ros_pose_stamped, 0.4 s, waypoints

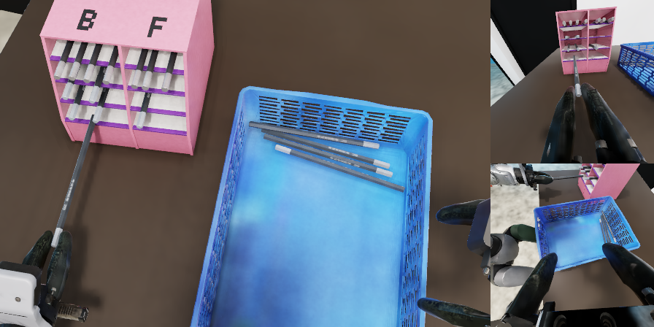R 300 -119 189, 13 71 -69, 98 -2 17, 71. L 236 274 75, 97 16 -17, 16 -99 0, 7. Camera 77 0 730, 43 14 -89, 30 -95 0
right_pose: {position: {x: 0.2999, y: -0.1187, z: 0.1891}, orientation: {x: -0.631, y: -0.669, z: -0.330, w: 0.213}}
right_gripper: {position: 0.0711}
left_pose: {position: {x: 0.2362, y: 0.2738, z: 0.0749}, orientation: {x: -0.763, y: -0.063, z: -0.641, w: 0.052}}
left_gripper: {position: 0.0069}

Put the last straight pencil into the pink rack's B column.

right_pose: {position: {x: 0.2998, y: -0.1185, z: 0.1892}, orientation: {x: -0.632, y: -0.669, z: -0.330, w: 0.213}}
right_gripper: {position: 0.0714}
left_pose: {position: {x: 0.3273, y: 0.2911, z: 0.0680}, orientation: {x: -0.781, y: -0.066, z: -0.619, w: 0.050}}
left_gripper: {position: 0.0000}
